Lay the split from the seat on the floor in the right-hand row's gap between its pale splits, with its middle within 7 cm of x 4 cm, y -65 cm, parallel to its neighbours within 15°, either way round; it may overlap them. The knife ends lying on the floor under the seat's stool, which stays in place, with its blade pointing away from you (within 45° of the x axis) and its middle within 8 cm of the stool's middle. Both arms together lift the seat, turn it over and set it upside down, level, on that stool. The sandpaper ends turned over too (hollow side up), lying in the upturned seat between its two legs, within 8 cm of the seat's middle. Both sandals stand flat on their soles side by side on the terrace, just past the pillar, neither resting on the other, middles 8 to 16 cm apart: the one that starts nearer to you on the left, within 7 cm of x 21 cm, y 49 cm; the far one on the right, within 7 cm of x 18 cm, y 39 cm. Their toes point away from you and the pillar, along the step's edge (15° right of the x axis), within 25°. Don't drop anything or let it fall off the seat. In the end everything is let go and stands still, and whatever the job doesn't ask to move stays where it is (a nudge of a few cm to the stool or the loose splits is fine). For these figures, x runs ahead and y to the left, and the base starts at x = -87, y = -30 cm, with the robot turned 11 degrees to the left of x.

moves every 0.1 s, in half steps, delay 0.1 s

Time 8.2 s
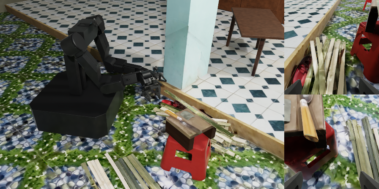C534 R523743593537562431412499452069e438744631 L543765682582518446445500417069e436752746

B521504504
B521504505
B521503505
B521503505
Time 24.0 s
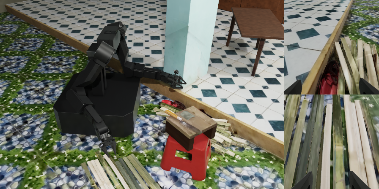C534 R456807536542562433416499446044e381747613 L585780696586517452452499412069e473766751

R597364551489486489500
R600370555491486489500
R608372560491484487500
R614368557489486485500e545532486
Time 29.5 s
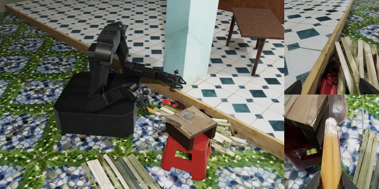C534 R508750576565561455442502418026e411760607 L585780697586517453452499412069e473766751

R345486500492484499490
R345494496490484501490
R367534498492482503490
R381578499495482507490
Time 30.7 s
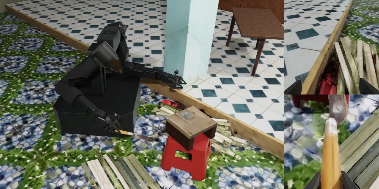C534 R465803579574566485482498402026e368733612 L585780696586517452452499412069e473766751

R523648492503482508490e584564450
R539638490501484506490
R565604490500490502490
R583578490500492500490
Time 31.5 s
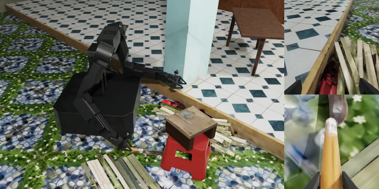C534 R485841579574567497496501400026e399753600 L585780696586517452452499412069e473766751

R607510488497502492490
R600506490499502492490
R586506494499502494490
R576508495500502496490
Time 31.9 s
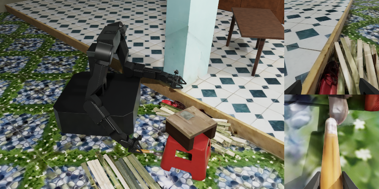C534 R504844576576564495494500400026e415759599 L585780696586517452452499412069e473766751

R574504497499504494490
R576502497499504494490
R580500496499504494490
R580498496497504494490
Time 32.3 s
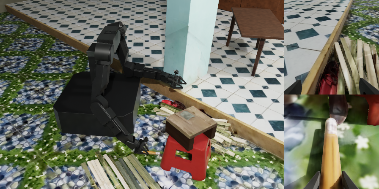C534 R514846576577563493491500400026e425761599 L585780696586517452452499412069e473766751

R580496494500504496490
R578496496500504496490
R556494495e551498491 Le502502500
R556494497500502496490
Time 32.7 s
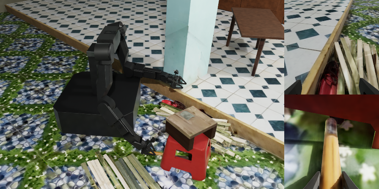C534 R526846575578562490487500401026e436762599 L585780696586517452452499412069e473766751

R560498492498502496490
R555492489e555494491 Le500502500
R500500500500500500490 B500500500
R500500500500500500490
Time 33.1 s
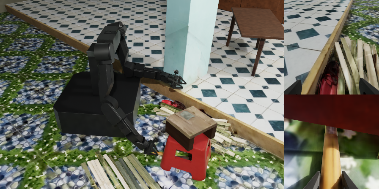C534 R530847575578562488485500401026e441762598 L585780696586517452452499412069e473766751

R494494499
R499496494
R512492495
R510492495
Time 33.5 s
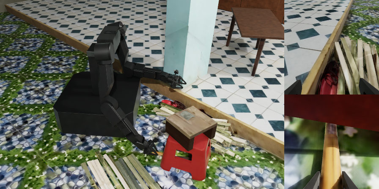C534 R529848576578562489485501401026e441762598 L585780696586517452452499412069e473766751

R519484492498500496490
R529476491495500494490
R537476490495500494490
R541478492497498494490
R549480491497498494490
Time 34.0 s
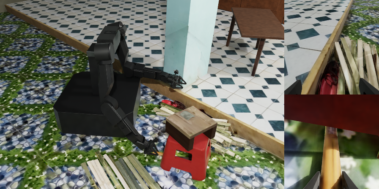C534 R530847575578562487484500401026e442761598 L585780696586517452452499412069e473766751

R553482489497500494490
R547488489
R541494490
R527496491
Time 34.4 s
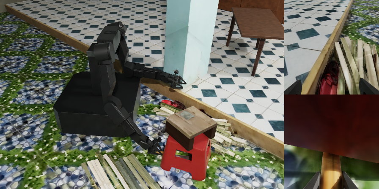C534 R537845574579560487484500401026e447761598 L585780696586517452452499412069e473766751

R518494494
R512494495
R512494495
R512492495
R516490496
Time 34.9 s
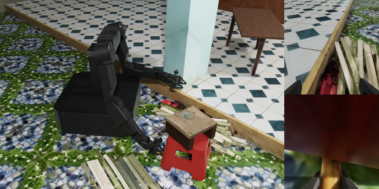C534 R538846574579560487484500401026e450760598 L585780696586517452452499412069e473766751

R514490495
R514492495
R508494495
R502500496
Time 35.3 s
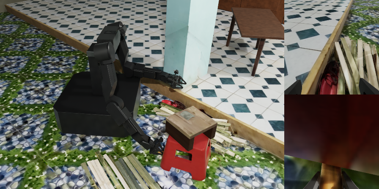C534 R540845574579559487484500401026e451760597 L585780696586517452452499412069e473766751

R496502496
R496502496
R496502496
R498502496
R498502498
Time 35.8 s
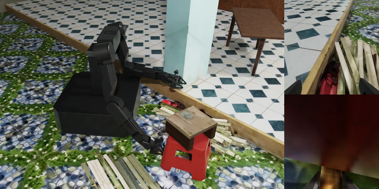C534 R540845574579559487484499401026e451760597 L585780696586517452452499412069e473766751

R498504500
R498504500
R498504500
R498504500
R498504500
R498504500
R498504500
R498504500
hold
R496508500
R494514501
R496514500
R504504500
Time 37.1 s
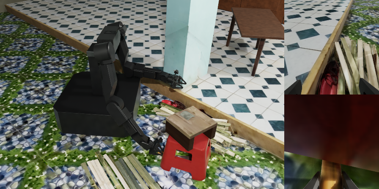C534 R538847574579560487484499401026e451760597 L585780696586517452452499412069e473766751

R514492499
R516492498
R516490498
R516492498
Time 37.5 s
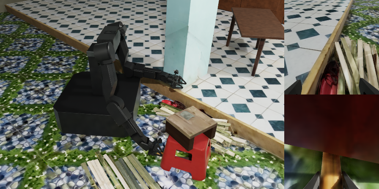C534 R537847574579560487484499401026e452760597 L585780696586517452452499412069e473766751

R512494499
R508496499
hold
hold
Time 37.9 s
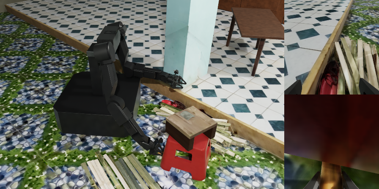C534 R539846574579560487484499401026e453759597 L585780696586517452452499412069e473766751

hold
R500502500500500500530
R498502500500500500530
R500502500500500500527
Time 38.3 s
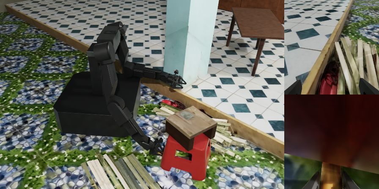C534 R539846573580559487484499401047e453759597 L585780696586517452452499412069e473766751

R498504500500500500507
R496506502
R496506502
R496506502
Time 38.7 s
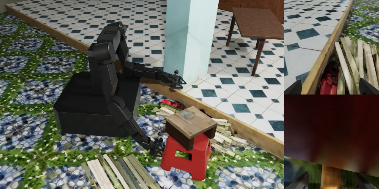C534 R540846573580559487484499401054e451760597 L585780696586517452452499412069e473766751

R476482506
R457460508
R442428498499494492500
R438420486499490494500
R450384454495482488500
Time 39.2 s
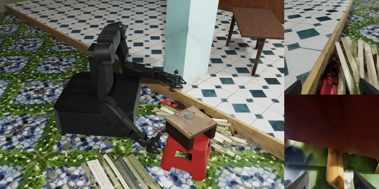C534 R531839576579561491488500401054e436760597 L585780697586517453452499412069e473766751

R458356434495476484500
R463342431493478487500
R467346445493482489500
R479344474497486488500
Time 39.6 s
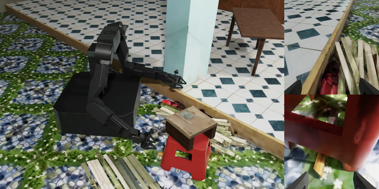C534 R523813565583556502502500400054e418752587 L585780697586517453452499412069e473766751

R484344483497490492500
R488338483495490490500
R490336481495488490500
R488338481495490490500
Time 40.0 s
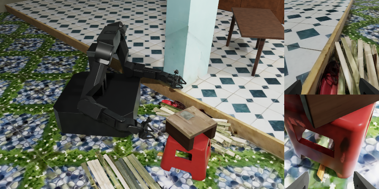C534 R520784561585552508509502400054e408743580 L585780696586517452452499412069e473766751

R484342481493490493500
R485346485495490492500
R488346483495490492500
R524360494494482497500
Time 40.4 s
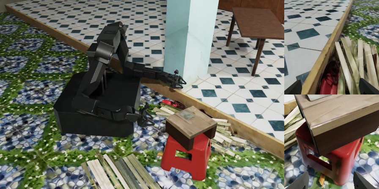C534 R518753558587548514515501401054e405731571 L585780696586517452452499412069e473766751

R557376503492472501500
R604430518490464505500
R633486521491466509500
R635536525495468515500
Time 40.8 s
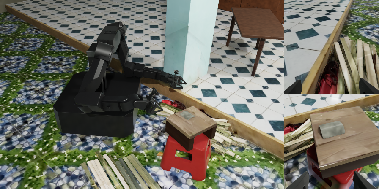C534 R532731561582549529536496407054e417715558 L585780696586517452452499413069e473766751

R631544521497470514500
R616540511499478512500
R604534512503484510500
R569538511503488510500
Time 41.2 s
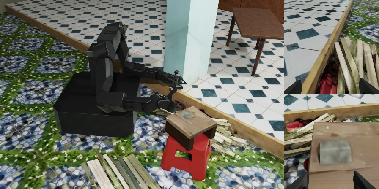C534 R556735566570555544556495417054e447712554 L585780696586517452452499412069e473766751

R553530507505492508500
R526516502
R514510497
R502512502
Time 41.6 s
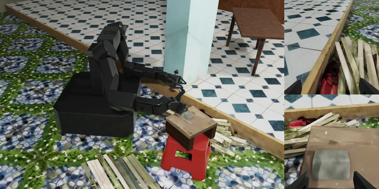C534 R565738568566557549561498421054e461713557 L585780697586517453452499412069e473766751

R500514504
R501512506
R501512506
R503510506
R501508506
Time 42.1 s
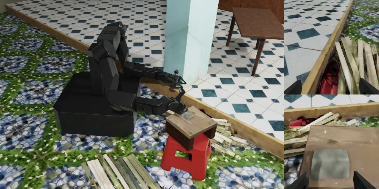C534 R565738568566558549561498421054e461713557 L585780697586517453452499412069e473766751

R500506504
hold
hold
R511524507500502500540
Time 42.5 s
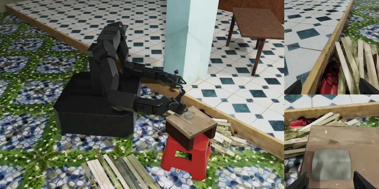C534 R565739568565558549561499421054e462714558 L585780697586517453452499412069e473766751

R521546514500502500540
R524560522504500502532
R524560518504500502512
R521554510
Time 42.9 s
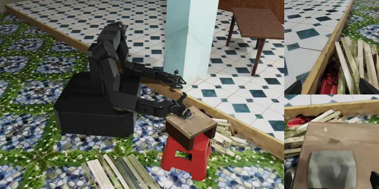C534 R569750571565558549561499421098e465717561 L585780696586517452452499412069e473766751

R521550508
R519536508
R515528507
R506518503
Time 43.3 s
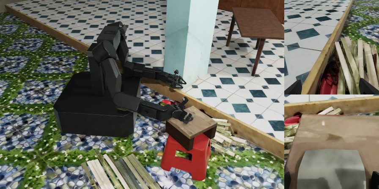C534 R572756573566557549561499420098e469720563 L585780696586517452452499412069e473766751

R500518504
R500514504
R500512504
R500514504
R498514504
R498512502
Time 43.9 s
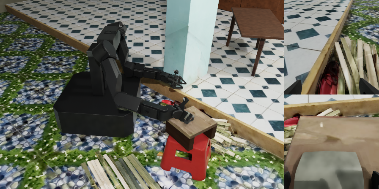C534 R572756573566557549560498420098e469720563 L585780696586517452452499412069e473766751

R498512502
R498512502
R498512502500500502495
R498512502500500502495
R498512502500500502492
R496512502500500502492
